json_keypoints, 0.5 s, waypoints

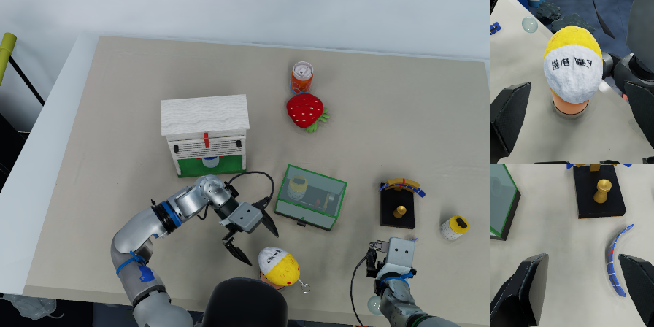R 229 -297 95, 74 -13 -66, -14 -99 5, 65. L 208 -11 154, -55 -68 -49, -78 62 2, 81. Camera -34 12 1058, 44 3 -90, 7 -100 1
{"right": {"points": [140.7, -280.8, 174.9, 234.7, -254.6, 93.1, 223.2, -338.7, 97.1]}, "left": {"points": [273.2, 70.1, 213.3, 168.0, 20.3, 154.8, 247.4, -42.5, 153.2]}}

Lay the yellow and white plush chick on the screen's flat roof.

{"right": {"points": [14.1, -302.9, 142.4, 94.7, -251.6, 58.1, 102.7, -336.9, 57.4]}, "left": {"points": [273.2, 70.0, 213.1, 167.7, 20.5, 154.8, 247.5, -42.8, 153.1]}}
